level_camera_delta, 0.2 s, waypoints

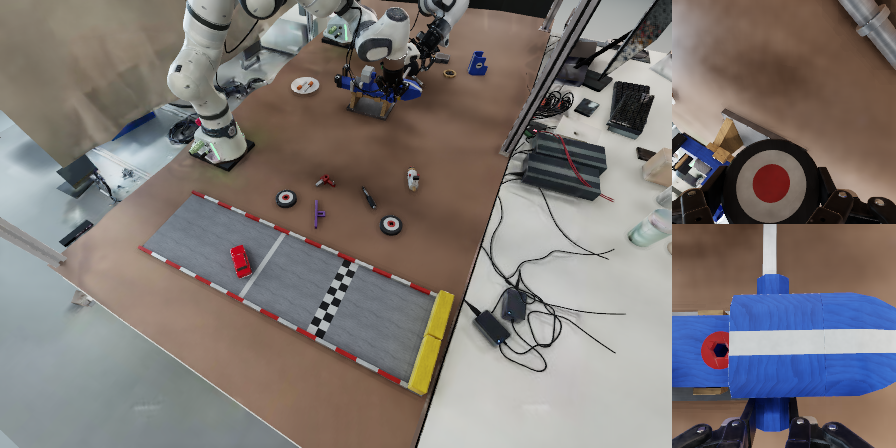R 217 755 1132, 11 97 23, 91 0 -42, 29. L 323 765 1366, -62 62 -48, 78 49 -38, 77. Camera 869, -1 83 56, 100 2 0

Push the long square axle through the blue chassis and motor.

R500500500500500500471 L496500487500500500461
